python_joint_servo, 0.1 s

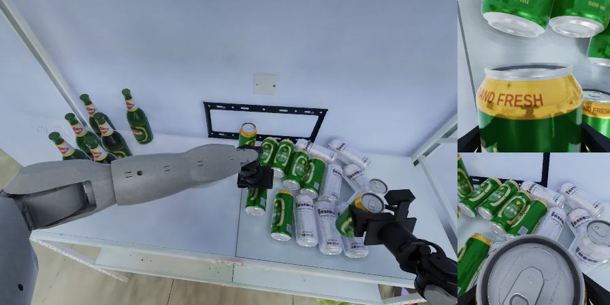R joints 18 -68 20 135 -65 -15 -38, 442 -244 225, 85 18 -50, 21 -98 1, 67. L joints 55 38 -84 -95 128 25 -53, 559 21 81, 24 -26 -94, -6 -97 25, 67. Torso joints -37. Base. Head 8 52. Camera 149 68 767, 61 9 -79, 15 -99 0
right.servo_j([0.309, -1.188, 0.356, 2.353, -1.131, -0.257, -0.661])
right.gripper.move(0.067)
left.servo_j([0.954, 0.655, -1.466, -1.662, 2.225, 0.440, -0.929])
left.gripper.move(0.067)
torso.move(-0.037)
base.move(0.000, 0.000, 0.000)
head.move(0.140, 0.914)

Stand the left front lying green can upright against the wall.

right.gripper.move(0.026)
left.servo_j([0.955, 0.663, -1.467, -1.677, 2.193, 0.419, -0.908])
left.gripper.move(0.026)
